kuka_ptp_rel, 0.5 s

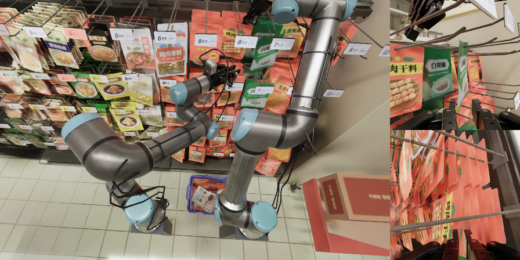R joints 81 -61 20 -77 -71 -269, 734 -151 1495, 49 26 -83, 87 -14 47, 11. L joints 49 -84 110 -201 -101 -179, 553 -117 1373, 61 -79 -8, -79 -61 0, 26. Camera -129 43 1941, 53 1 -85, 5 -100 2

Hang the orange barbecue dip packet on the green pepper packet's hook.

R: PTP_REL {A1 0.00, A2 -0.01, A3 0.05, A4 -0.03, A5 0.00, A6 0.01}
R: GRIP(11.2)
L: PTP_REL {A1 -0.41, A2 3.05, A3 -3.02, A4 -0.04, A5 0.40, A6 -0.04}
L: GRIP(26.1)
